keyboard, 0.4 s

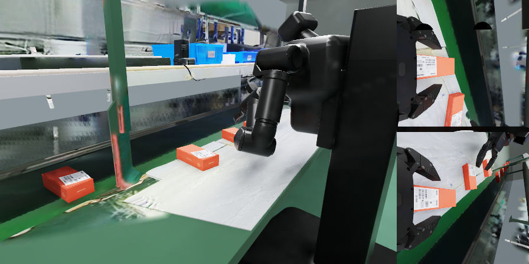R 409 332 1528, -68 68 -27, -37 1 93, 108. L 230 318 1269, -39 67 63, 85 0 53, 108. Camera 433, 0 29 96, 100 0 0

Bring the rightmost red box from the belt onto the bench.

esc
